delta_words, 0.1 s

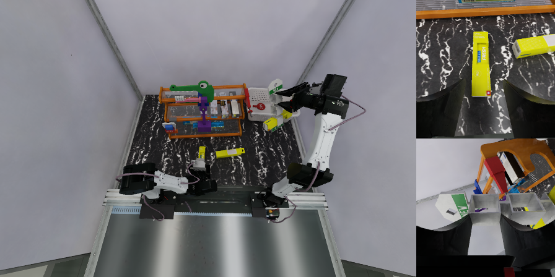R 311 550 516, -46 48 75, 27 88 -39, 47. L -49 907 325, 9 32 94, 100 -4 -8, 66. Camera 975, -1 87 49, 100 1 0

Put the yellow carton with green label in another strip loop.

R tipaway 0 close 46 L left 5 up 5 away 2 tipaway 3 ccw 1 tipleft 2 open 1
